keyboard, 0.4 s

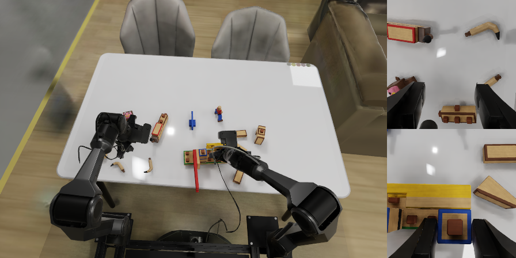R 137 863 396, -3 87 49, 100 0 5, 31. L -230 791 414, 3 97 24, -24 24 -94, 47. Camera 960, 0 86 51, 100 0 0

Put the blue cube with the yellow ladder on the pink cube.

R> a1 f4 s1 x31
